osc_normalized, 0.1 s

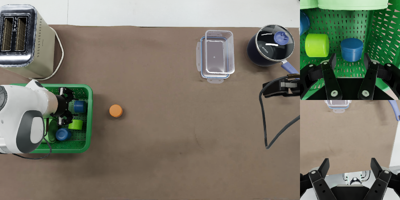R 536 -340 399, 2 -10 -99, -5 -99 10, 87. L 544 293 72, 7 -20 -98, 100 -1 8, 60. Camera 446 7 862, 16 -2 -99, 0 -100 2

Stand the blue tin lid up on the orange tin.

[0.000, 0.000, 0.000, 0.000, 0.000, 0.000, -0.99, 0.000, 0.002, -0.014, 0.000, 0.000, 0.000, -0.37]
